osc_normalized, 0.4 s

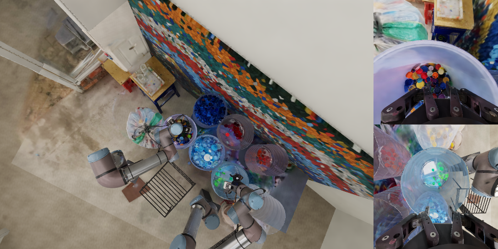R 356 -319 373, 4 27 -96, -95 29 4, 55. L 547 165 188, 12 6 -99, 93 -34 10, 44. Camera 476 56 1569, 8 4 -100, 43 -90 0

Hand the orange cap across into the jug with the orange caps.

[0.039, 0.091, 0.004, 0.042, 0.004, -0.001, -0.25, 0.023, 0.010, -0.100, 0.090, -0.041, -0.287, -0.01]
